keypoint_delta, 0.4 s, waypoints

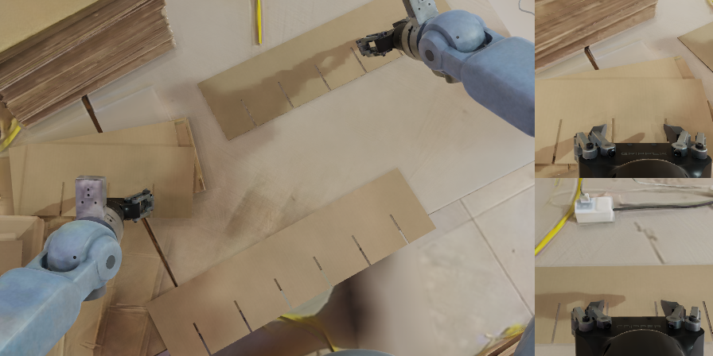R 206 1242 690, -26 83 50, 89 0 46, 79. L -252 1228 375, 0 83 56, 100 2 -2, 79. Camera 1292, 0 95 31, 100 0 0

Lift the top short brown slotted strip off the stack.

R500500500504500502496500498 L503521500496501499505502497
